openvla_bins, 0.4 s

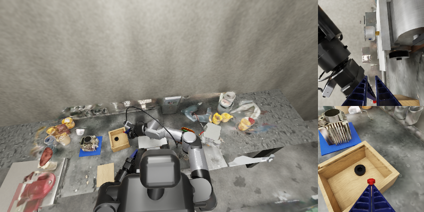R -263 206 1176, -81 16 56, 26 -75 60, 4. L -159 324 1079, 44 -70 56, -1 62 78, 15. Camera 1155, -1 -62 -78

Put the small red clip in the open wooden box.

111 132 138 129 130 132 0 128 128 128 128 128 128 38
